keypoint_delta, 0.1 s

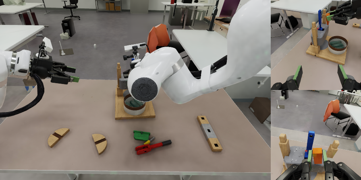R 22 348 624, -2 34 94, 97 -22 10, 22. L -244 343 548, 79 44 42, 47 0 -88, 81. Camera 563, 2 61 79, 100 -3 0

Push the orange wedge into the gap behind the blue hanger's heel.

R496508505512484505471497501 L500500500502500496498500504
